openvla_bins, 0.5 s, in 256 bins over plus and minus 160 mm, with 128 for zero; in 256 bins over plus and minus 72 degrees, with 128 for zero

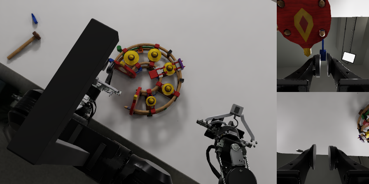R 265 92 994, 25 -33 91, -90 -42 10, 26. L -98 -101 1120, 48 -86 17, -88 -47 9, 13. Camera 1193, 0 -21 -98

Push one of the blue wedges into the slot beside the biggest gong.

128 128 128 128 128 128 79 129 129 130 127 128 129 0
